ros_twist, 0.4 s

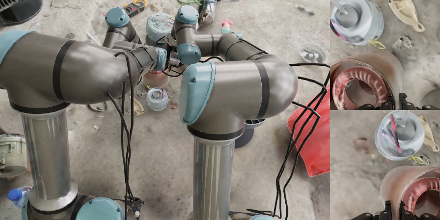R 654 90 135, 0 19 -98, 6 98 19, 12. L 662 207 137, 15 -20 -97, 7 98 -19, 11. Camera -12 57 1034, 45 3 -89, 10 -100 2

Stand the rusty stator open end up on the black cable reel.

right_twist: {linear: {x: -0.001, y: 0.000, z: 0.004}, angular: {x: 0.00, y: 0.00, z: 0.00}}
right_gripper: {position: 0.000}
left_twist: {linear: {x: -0.001, y: 0.000, z: 0.003}, angular: {x: 0.00, y: 0.00, z: 0.00}}
left_gripper: {position: 0.000}
